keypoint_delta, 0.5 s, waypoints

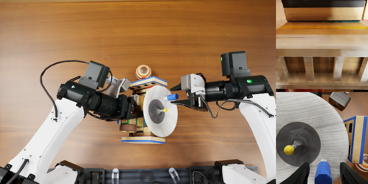R 110 676 207, -88 47 4, 2 -5 100, 38. L -17 731 161, 71 69 -11, 69 -72 -7, 63. Camera 903, 0 95 31, 100 0 0

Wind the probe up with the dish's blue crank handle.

R500501499500499498500497506 L501497501494505502510491502
